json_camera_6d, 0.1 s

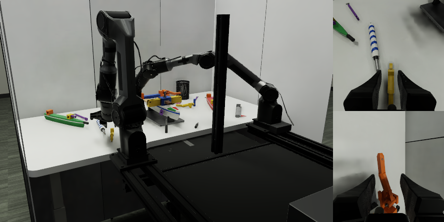R -184 -71 1418, -50 50 71, -31 -87 39, 44. L -228 53 1193, -10 51 85, 99 -5 14, 27. Camera 453, -1 -96 -29
{"right": {"position": [-0.184, -0.071, 1.418], "rotation": [-0.812, 0.022, -0.584, -0.306, -0.867, 0.393], "gripper": 0.044}, "left": {"position": [-0.228, 0.053, 1.193], "rotation": [-0.112, -0.857, 0.503, 0.989, -0.046, 0.142], "gripper": 0.027}}

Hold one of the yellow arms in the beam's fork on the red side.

{"right": {"position": [-0.180, -0.070, 1.414], "rotation": [-0.817, 0.018, -0.577, -0.303, -0.864, 0.402], "gripper": 0.045}, "left": {"position": [-0.224, 0.052, 1.193], "rotation": [-0.109, -0.863, 0.494, 0.990, -0.047, 0.136], "gripper": 0.028}}
